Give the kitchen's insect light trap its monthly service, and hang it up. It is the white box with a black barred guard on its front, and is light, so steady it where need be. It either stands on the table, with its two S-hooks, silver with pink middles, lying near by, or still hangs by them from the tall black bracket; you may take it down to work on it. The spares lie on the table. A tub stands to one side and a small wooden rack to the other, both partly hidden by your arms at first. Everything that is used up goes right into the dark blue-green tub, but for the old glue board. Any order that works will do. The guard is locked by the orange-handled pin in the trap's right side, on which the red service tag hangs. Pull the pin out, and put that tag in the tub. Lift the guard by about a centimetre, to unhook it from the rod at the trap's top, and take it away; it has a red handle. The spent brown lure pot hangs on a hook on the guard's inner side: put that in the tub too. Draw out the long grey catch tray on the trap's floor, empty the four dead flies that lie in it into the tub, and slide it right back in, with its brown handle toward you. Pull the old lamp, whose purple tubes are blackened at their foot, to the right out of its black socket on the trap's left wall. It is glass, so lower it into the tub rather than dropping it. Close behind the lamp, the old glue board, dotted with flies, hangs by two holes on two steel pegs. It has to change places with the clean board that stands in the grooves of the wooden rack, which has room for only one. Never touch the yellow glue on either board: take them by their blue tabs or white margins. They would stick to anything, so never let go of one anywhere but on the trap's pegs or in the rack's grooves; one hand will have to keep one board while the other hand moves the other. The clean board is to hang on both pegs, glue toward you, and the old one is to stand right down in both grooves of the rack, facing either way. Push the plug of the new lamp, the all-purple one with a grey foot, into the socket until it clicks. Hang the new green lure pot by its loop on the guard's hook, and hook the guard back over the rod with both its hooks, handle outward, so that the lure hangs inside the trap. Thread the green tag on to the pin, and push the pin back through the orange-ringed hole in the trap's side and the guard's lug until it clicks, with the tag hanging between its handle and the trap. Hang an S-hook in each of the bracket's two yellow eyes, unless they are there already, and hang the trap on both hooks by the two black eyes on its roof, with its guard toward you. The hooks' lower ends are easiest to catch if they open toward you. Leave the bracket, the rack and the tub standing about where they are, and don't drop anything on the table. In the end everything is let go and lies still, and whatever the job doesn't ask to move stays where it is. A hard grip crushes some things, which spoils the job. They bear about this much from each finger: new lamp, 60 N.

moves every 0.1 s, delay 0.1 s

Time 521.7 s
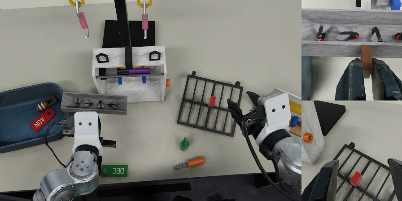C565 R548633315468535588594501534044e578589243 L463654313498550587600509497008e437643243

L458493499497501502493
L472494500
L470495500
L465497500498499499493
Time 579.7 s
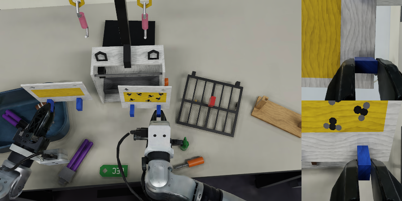C565 R507657316505523597600501495010e546648254 L444640313538491592501600510018e420612241

R529486496495504500492 L526505498492500501490
R536484494494505500492 L535506497490500501490
R523489496496503500492 L523504499493499500490
R524491497497503500492e508500488 L522507501492499500490
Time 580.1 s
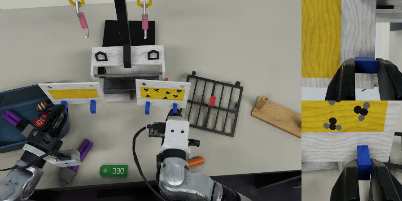C565 R517651315510528595599500489010e551648251 L453641312539499592499600502018e420612241

R531494498498504499492e511500484 L526511503490499500490
R540491498498505499492 L534514504489500499490
R526492500 L523510502492500500490
R526494499500503500492 L523511503492500500490
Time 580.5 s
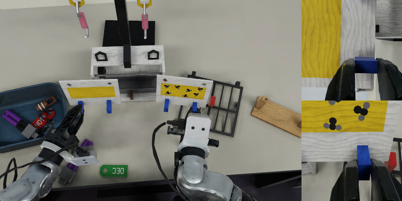C565 R528649314516530594599498484010e556646247 L461645314538509592499600491018e421616243

R531497498500504499492 L527513504490500500490
R540496498501506499492 L534515505489501499490
R526496499501504501492e511494486 L523510502493501500490
R527497499502504501492 L522511502494501500490
